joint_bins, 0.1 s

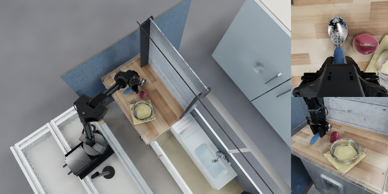R joints 19 16 21 10 53 23, 297 110 40, -2 -1 -100, -13 -99 1, 21. Camera 125 -196 1110, 17 21 -96, 77 -64 0

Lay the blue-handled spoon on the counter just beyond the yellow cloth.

128 128 128 128 128 128 0
